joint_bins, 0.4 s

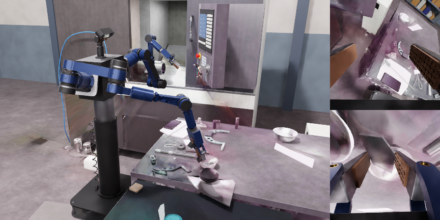R joints -6 71 -42 -75 -56 -10, 683 -220 80, 24 20 -95, -69 73 -1, 38. L joints -98 -78 -147 108 -131 155, 312 524 404, 77 -2 -64, 31 -86 40, 75. Camera 981 -1614 866, -32 88 -34, 94 34 0

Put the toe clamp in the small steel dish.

124 142 132 110 159 172 0 128 128 128 128 128 128 252
